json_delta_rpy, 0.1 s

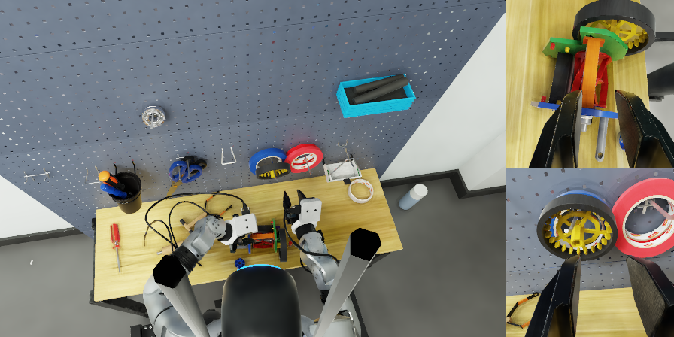R 353 -111 239, 97 19 -17, 16 -97 -18, 34. L 277 0 115, 6 -66 -75, -99 -12 3, 24. Camera 6 17 1128, 43 -3 -90, -4 -100 1

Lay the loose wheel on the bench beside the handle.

{"right": {"position": {"x": 9.3, "y": 6.7, "z": -4.0}, "rotation": {"roll": -0.1, "pitch": 0.2, "yaw": -0.1}, "grip": 0.40}, "left": {"position": {"x": -0.6, "y": 3.0, "z": 4.5}, "rotation": {"roll": -2.0, "pitch": 1.6, "yaw": 0.7}, "grip": 0.36}}
